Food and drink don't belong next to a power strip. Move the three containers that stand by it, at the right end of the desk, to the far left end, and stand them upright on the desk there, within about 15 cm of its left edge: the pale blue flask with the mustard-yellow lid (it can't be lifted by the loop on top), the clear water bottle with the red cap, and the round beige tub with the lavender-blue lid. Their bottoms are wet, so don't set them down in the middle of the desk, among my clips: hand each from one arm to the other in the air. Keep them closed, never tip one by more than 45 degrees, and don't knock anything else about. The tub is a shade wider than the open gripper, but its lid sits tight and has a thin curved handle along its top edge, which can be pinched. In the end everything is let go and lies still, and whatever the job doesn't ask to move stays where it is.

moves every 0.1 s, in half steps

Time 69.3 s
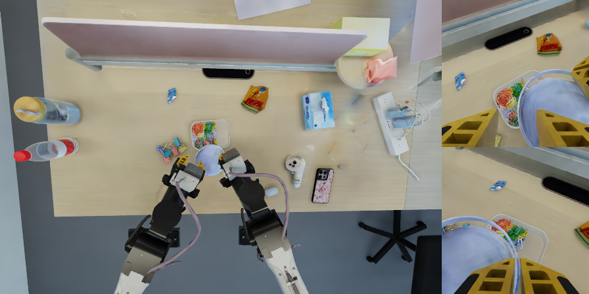C597 R510646230461563567587502549003 L490637225536554576589504455031

L500546508494496504500
L500542506494496504500
L500540506494498504500
L500540506494498502500
L500536508
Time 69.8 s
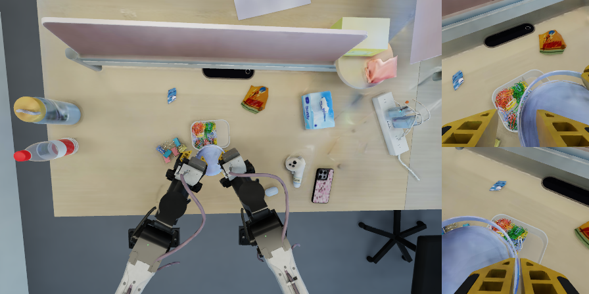C597 R510646230461563567587502549003 L491641227535555576590505456031

L498530504
L496528498
L496522496
L496522496
L496522496
L494522496
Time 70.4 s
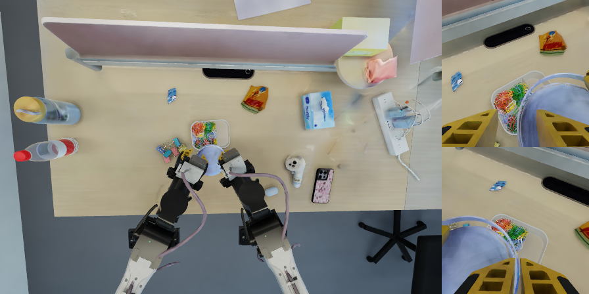C597 R510646230461563567587502549003 L491641228535555576590504456031

L494522494
L494520494
L496512498
L496508500
L498504500
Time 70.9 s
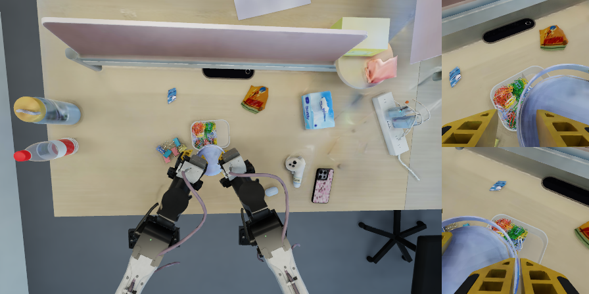C597 R510646230461563567587502549003 L491644227534557575590504456031

hold
hold
hold
hold
L500498500502498500469
L500498500502500500469
